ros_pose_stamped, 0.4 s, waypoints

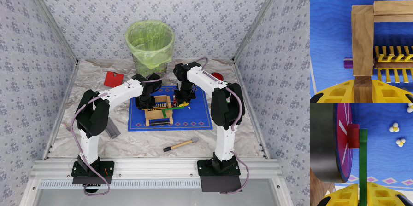R 319 -149 89, -18 3 -98, 8 -100 -4, 8. L 307 51 76, 7 0 -100, 9 -100 0, 16. Camera -112 -2 853, 50 0 -87, 0 -100 -1
right_pose: {position: {x: 0.3188, y: -0.1494, z: 0.0892}, orientation: {x: -0.995, y: -0.040, z: 0.090, w: 0.018}}
right_gripper: {position: 0.0078}
left_pose: {position: {x: 0.3071, y: 0.0507, z: 0.0764}, orientation: {x: 0.998, y: 0.046, z: 0.035, w: 0.001}}
left_gripper: {position: 0.0160}

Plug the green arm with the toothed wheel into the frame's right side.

right_pose: {position: {x: 0.3173, y: -0.1446, z: 0.0928}, orientation: {x: -0.995, y: -0.042, z: 0.095, w: 0.013}}
right_gripper: {position: 0.0000}
left_pose: {position: {x: 0.3175, y: 0.0536, z: 0.0764}, orientation: {x: 0.998, y: 0.049, z: 0.039, w: -0.003}}
left_gripper: {position: 0.0000}
